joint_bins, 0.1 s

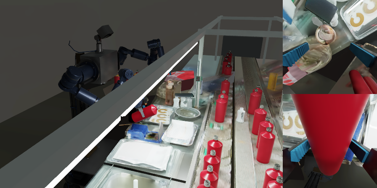R joints 140 -114 52 93 10 -126 -136, 418 -152 150, 32 14 -94, 16 -98 -9, 75. L joints -154 -52 140 -120 -66 117 -29, 422 427 270, 24 5 -97, -57 -80 -18, 92. Camera 950 -1677 881, -32 88 -34, 94 34 0

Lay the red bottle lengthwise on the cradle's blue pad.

131 128 131 121 131 125 128 154 127 127 129 129 128 128 136 254
